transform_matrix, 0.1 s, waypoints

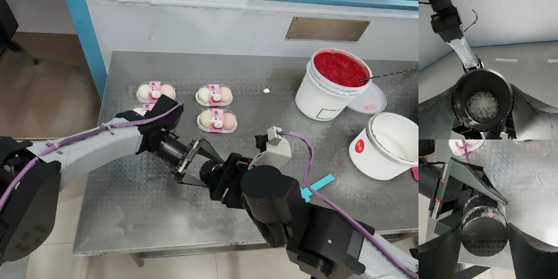R 248 -107 215, 87 23 -44, 3 -91 -42, 54. L 265 -99 183, -43 -84 -33, 80 -53 29, 59. Camera 15 -6 698, 56 -14 -82, -8 -99 11
right matrix: 0.498 0.029 0.867 0.248 -0.352 -0.907 0.233 -0.107 0.793 -0.421 -0.442 0.215; gripper: 0.054
left matrix: 0.415 0.800 -0.433 0.265 0.138 -0.526 -0.839 -0.099 -0.899 0.289 -0.329 0.183; gripper: 0.059

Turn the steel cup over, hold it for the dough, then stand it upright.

right matrix: 0.506 0.030 0.862 0.248 -0.345 -0.909 0.234 -0.105 0.791 -0.416 -0.449 0.215; gripper: 0.040
left matrix: 0.432 0.798 -0.419 0.261 0.146 -0.521 -0.841 -0.095 -0.890 0.302 -0.342 0.193; gripper: 0.040
